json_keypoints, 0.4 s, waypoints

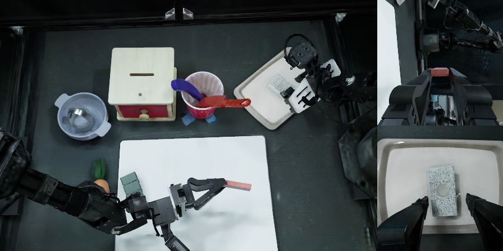R 190 -275 41, 46 34 -82, 64 -77 3, 46. L -69 -71 130, 24 -97 -2, -1 -2 100, 23. Camera -215 -2 866, 35 -1 -94, -4 -100 0
{"right": {"points": [135.5, -316.3, 139.3, 169.4, -249.8, 39.6, 211.5, -300.8, 41.9]}, "left": {"points": [-97.6, 46.0, 132.5, -69.4, -71.1, 151.5, -69.2, -70.1, 108.7]}}

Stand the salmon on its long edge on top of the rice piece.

{"right": {"points": [84.2, -287.9, 221.5, 102.4, -225.0, 117.2, 145.4, -260.7, 118.1]}, "left": {"points": [-97.6, 46.1, 132.4, -69.6, -70.9, 146.6, -69.4, -70.1, 113.5]}}
